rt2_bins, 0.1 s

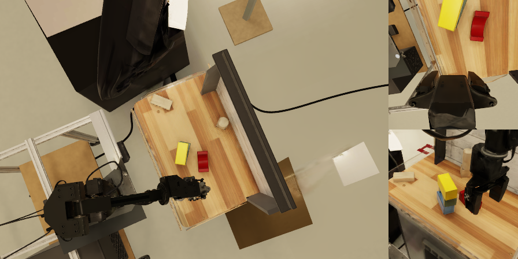R 225 -79 117, -10 -9 -99, 97 -24 -8, 51. Camera 265 -16 1220, 3 8 -100, 92 -39 0

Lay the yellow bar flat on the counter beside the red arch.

0 130 137 128 129 125 121 0
